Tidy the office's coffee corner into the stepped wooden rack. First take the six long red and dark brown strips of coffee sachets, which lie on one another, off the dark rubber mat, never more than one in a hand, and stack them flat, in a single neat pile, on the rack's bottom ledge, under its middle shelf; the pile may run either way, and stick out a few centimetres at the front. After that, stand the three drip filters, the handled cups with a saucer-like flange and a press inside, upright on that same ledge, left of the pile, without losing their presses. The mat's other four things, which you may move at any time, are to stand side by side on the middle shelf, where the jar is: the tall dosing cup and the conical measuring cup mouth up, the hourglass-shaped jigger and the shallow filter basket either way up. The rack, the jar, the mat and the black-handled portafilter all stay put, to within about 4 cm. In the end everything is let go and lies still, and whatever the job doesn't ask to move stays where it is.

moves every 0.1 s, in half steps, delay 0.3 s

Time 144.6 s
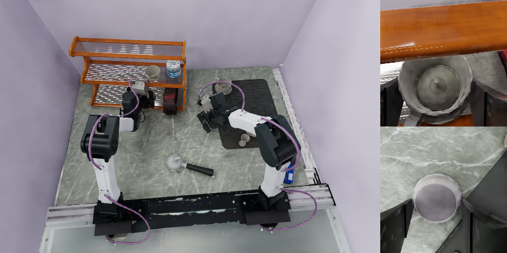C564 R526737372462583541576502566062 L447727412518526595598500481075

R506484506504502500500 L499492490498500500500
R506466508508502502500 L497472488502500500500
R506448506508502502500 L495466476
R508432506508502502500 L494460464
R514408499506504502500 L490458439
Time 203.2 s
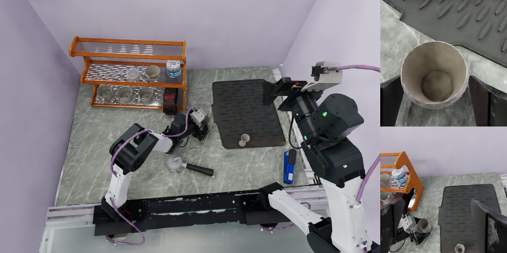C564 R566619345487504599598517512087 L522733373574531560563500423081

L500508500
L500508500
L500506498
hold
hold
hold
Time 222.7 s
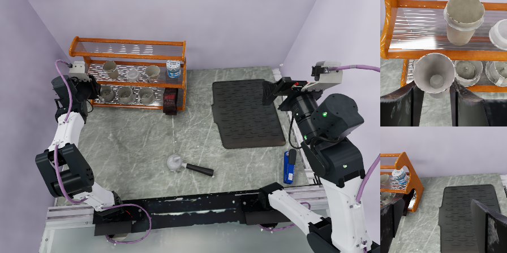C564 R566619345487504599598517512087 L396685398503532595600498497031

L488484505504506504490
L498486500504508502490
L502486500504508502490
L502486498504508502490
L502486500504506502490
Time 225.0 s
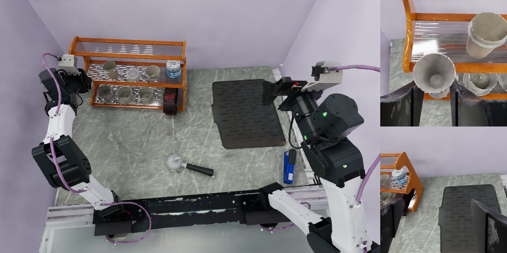C564 R566619345487504599598517512087 L391682401505531595600499495031

L499532558
L504542572
L507546579
L505546578
L502542570
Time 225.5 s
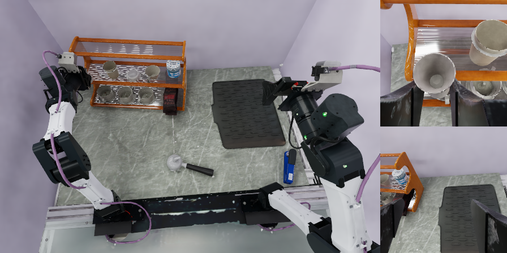C564 R566619345487504599598517512087 L390683408506529595600500494031

L498538562498494498490
L499532548498494498490
L500528536498494498490
L500522526498494498490
L501518518
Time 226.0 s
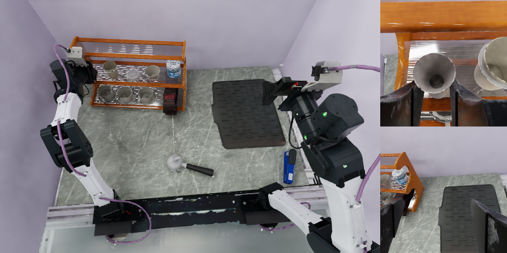C564 R566619345487504599598517512087 L391689420507530595600501493031

L501514514
L501514512
L501516512
L501518510
L503520510
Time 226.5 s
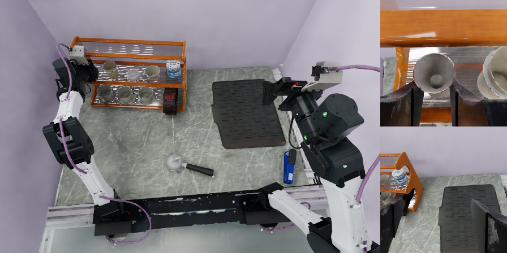C564 R566619345487504599598517512087 L391690422506530595600501494031

L504520508
L502512504
hold
L496494500
L498494498
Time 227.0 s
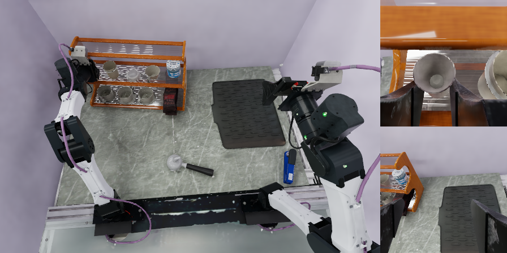C564 R566619345487504599598517512087 L392693423505531595600500495031

L498496498
hold
hold
L498498498500500500525
L498498500500500500525
L500498498500500500523
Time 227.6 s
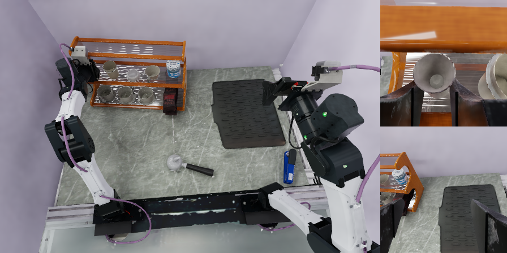C564 R566619345487504599598517512087 L391693424504531595600500496031

hold
L501478490504500502500
L501456484508500502500
L500452474508500502500
L500450464508500502500
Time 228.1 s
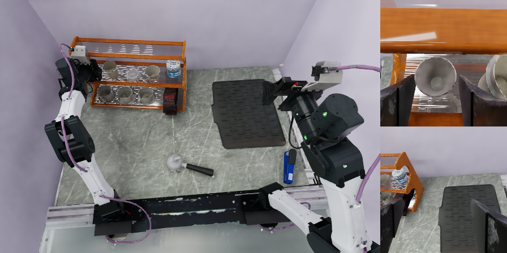C564 R566619345487504599598517512087 L391692424504530595600500496054

L501456450
L502468438502502502500
L498478424
L499478414
L510474404500506500533
L518468399504508502533
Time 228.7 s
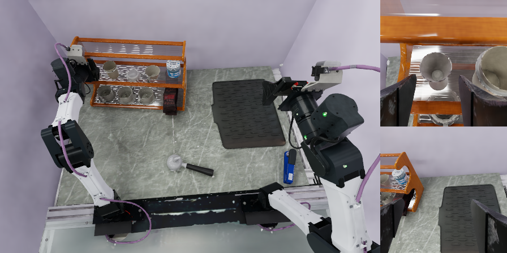C564 R566619345487504599598517512087 L391685417503528596600501497054

L536472392506512502524
L548478391508514502500
L565486390508516502500
L574492392510518503500
L582500399510518503500
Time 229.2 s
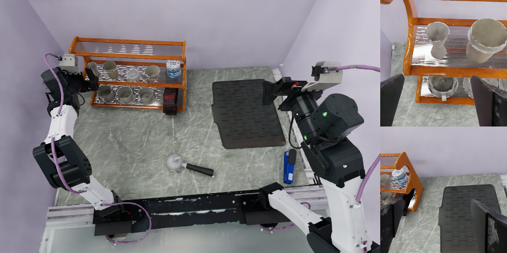C564 R566619345487504599598517512087 L393680398503527596600500497087

L584506405512518503500
L573510420510518501500
L568514434508518500500
L555522457502514498500
L544534470498512496500
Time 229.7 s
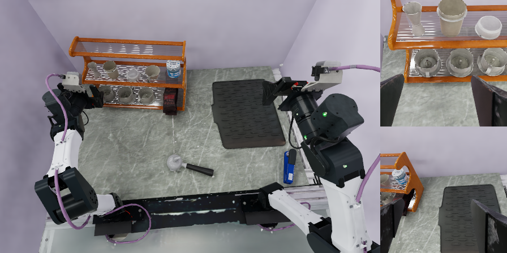C564 R566619345487504599598517512087 L405678378508521597600501491087

L533536484494510496500
L523536489494508496500
L519528491494508496500
L519526491496508496500
L519526491494508496500
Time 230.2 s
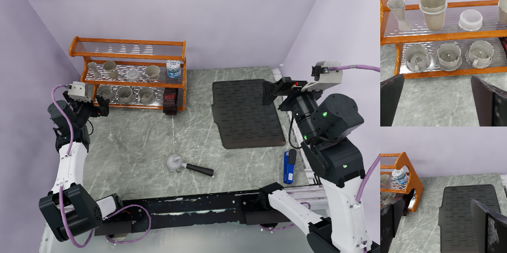C564 R566619345487504599598517512087 L410678373512518598599502487087

L518526493494506498500
L514524493496506498500
L512516495
L506508496
hold
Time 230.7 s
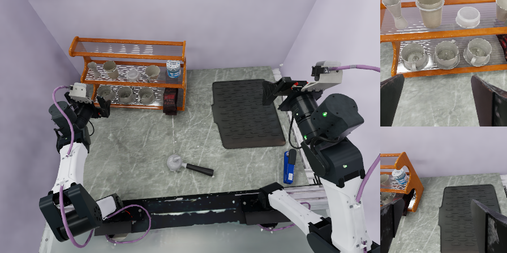C564 R566619345487504599598517512087 L412681372514520597599501485087

L500492502
L498492502
L498494502
L498494500
L498496500
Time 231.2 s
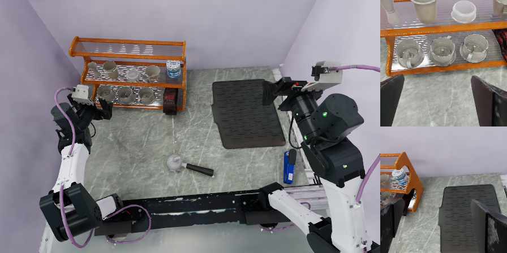C564 R566619345487504599598517512087 L412682372516520597599500484087

L498496500
hold
hold
hold
hold
hold
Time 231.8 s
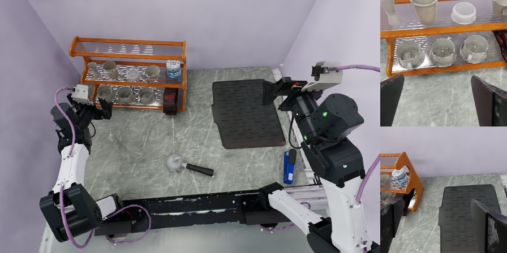C564 R566619345487504599598517512087 L412682372516520597599500484087

hold
hold
hold
hold
hold
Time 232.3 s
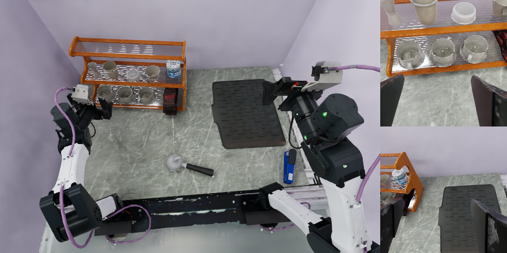C564 R566619345487504599598517512087 L412682372516520597599500484087

hold
hold
hold
hold
hold
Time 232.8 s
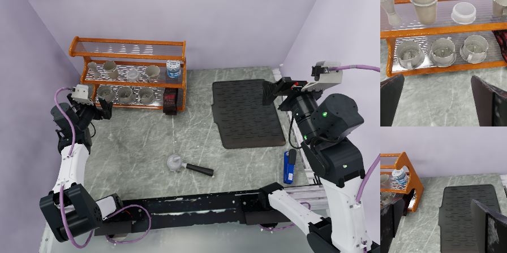C564 R566619345487504599598517512087 L412682372516520597599500484087

done
